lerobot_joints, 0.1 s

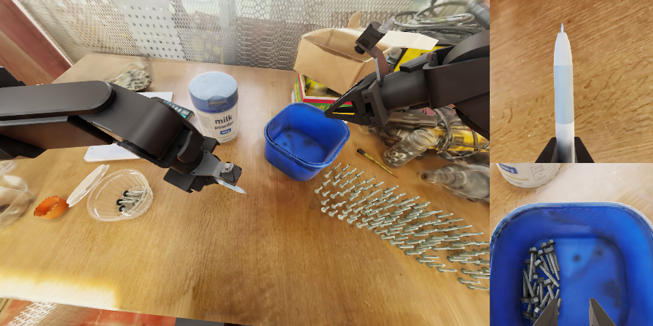R joints -58 57 54 -127 -78 -12 65, 495 -149 191, 41 52 -75, 78 -62 0, 20. L joints 70 -47 -83 132 63 -29 -70, 363 98 99, 6 -34 -94, -91 37 -19, 10. Torso joints 124. Base. Camera 218 26 410, 52 2 -85, 6 -100 1
{"right_j1.pos": -58.1, "right_j2.pos": 56.9, "right_j3.pos": 54.4, "right_j4.pos": -127.2, "right_j5.pos": -77.8, "right_j6.pos": -11.9, "right_j7.pos": 65.2, "right_grip.pos": 20, "left_j1.pos": 69.7, "left_j2.pos": -47.3, "left_j3.pos": -83.1, "left_j4.pos": 131.8, "left_j5.pos": 63.3, "left_j6.pos": -29.2, "left_j7.pos": -70.0, "left_grip.pos": 10, "t1.pos": 123.9, "forward.pos": 0.0, "left.pos": 0.0, "turn_left.pos": 0.0}

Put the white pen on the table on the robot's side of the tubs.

{"right_j1.pos": -58.1, "right_j2.pos": 56.9, "right_j3.pos": 54.4, "right_j4.pos": -127.2, "right_j5.pos": -77.8, "right_j6.pos": -11.9, "right_j7.pos": 65.2, "right_grip.pos": 20, "left_j1.pos": 68.9, "left_j2.pos": -40.5, "left_j3.pos": -84.4, "left_j4.pos": 132.8, "left_j5.pos": 64.7, "left_j6.pos": -22.5, "left_j7.pos": -73.9, "left_grip.pos": 0, "t1.pos": 123.9, "forward.pos": 0.0, "left.pos": 0.0, "turn_left.pos": 0.1}
